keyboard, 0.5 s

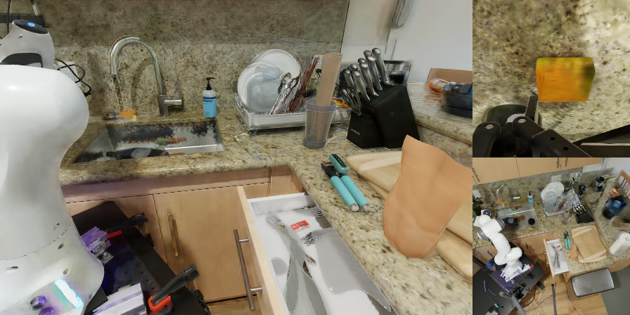R -689 266 798, -44 85 28, -55 -2 -83, 89. Camera 515, 0 46 89, 100 1 0

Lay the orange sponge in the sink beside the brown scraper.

> a6 f6 w4 q1
